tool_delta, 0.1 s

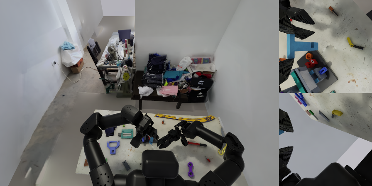R 150 1017 336, -83 16 -53, 27 -72 -64, 32. L 100 935 379, 27 96 12, -76 14 64, 52. Camera 1182, 1 77 63, 100 -1 0

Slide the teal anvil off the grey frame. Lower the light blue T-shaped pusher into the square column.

R510505490500484535501 L485530498475493472486
